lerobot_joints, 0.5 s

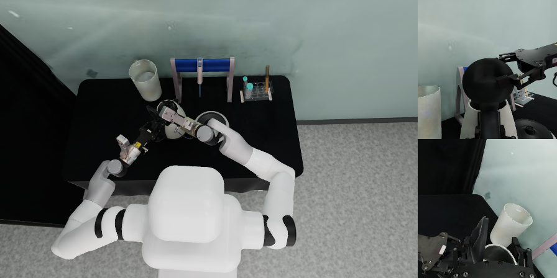R joints 46 19 -60 -104 30 34 0, 457 176 291, 53 81 -26, 83 -45 32, 69. L joints 21 46 7 -105 -40 -17 -16, 437 216 186, 84 -54 2, -54 -84 0, 34. Camera -26 -49 1210, 37 2 -93, 4 -100 -1
{"right_j1.pos": 45.9, "right_j2.pos": 19.5, "right_j3.pos": -60.2, "right_j4.pos": -104.0, "right_j5.pos": 29.5, "right_j6.pos": 34.5, "right_j7.pos": -0.1, "right_grip.pos": 100, "left_j1.pos": 21.0, "left_j2.pos": 45.7, "left_j3.pos": 7.4, "left_j4.pos": -105.0, "left_j5.pos": -40.0, "left_j6.pos": -17.2, "left_j7.pos": -16.2, "left_grip.pos": 49}

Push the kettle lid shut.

{"right_j1.pos": 38.6, "right_j2.pos": 15.1, "right_j3.pos": -49.0, "right_j4.pos": -99.3, "right_j5.pos": 43.3, "right_j6.pos": 35.9, "right_j7.pos": -2.4, "right_grip.pos": 100, "left_j1.pos": 21.3, "left_j2.pos": 46.0, "left_j3.pos": 7.5, "left_j4.pos": -105.5, "left_j5.pos": -40.1, "left_j6.pos": -16.4, "left_j7.pos": -16.1, "left_grip.pos": 0}
